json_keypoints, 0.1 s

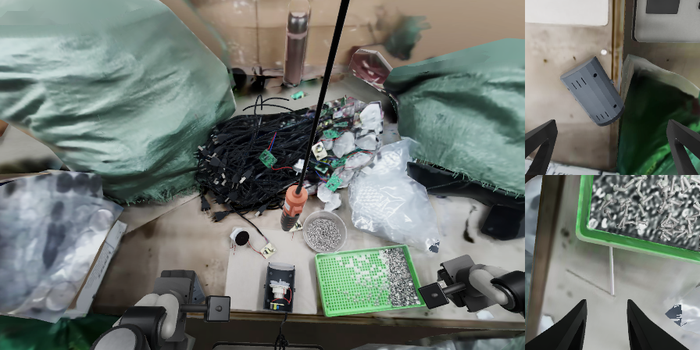R 377 -414 71, -2 -1 -100, 95 32 -2, 32. L 309 184 153, 1 1 -100, -100 -2 -1, 89. Camera 296 8 788, 46 3 -89, 3 -100 -2
{"right": {"points": [379.2, -412.9, 191.1, 352.8, -422.9, 71.6, 401.8, -406.0, 70.6]}, "left": {"points": [308.4, 183.3, 273.0, 254.7, 183.5, 152.7, 363.6, 185.3, 153.4]}}

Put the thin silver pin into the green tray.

{"right": {"points": [380.8, -415.7, 183.0, 355.9, -425.2, 63.0, 405.8, -407.3, 63.0]}}
